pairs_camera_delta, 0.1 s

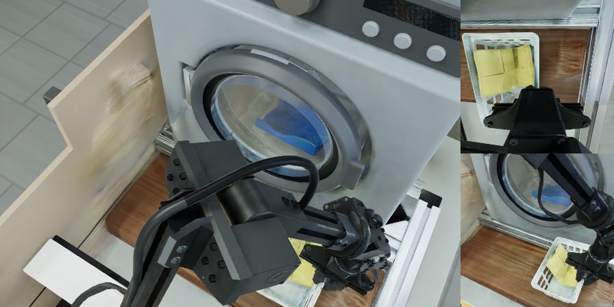R 133 171 644, -11 46 88, 85 50 -16, 7. Camera 715, 0 -55 -84

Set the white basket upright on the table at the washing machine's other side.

position x=+12 y=+12 z=-2 rotation rx=-0.2 ry=-0.1 rz=+0.8 grip=-7
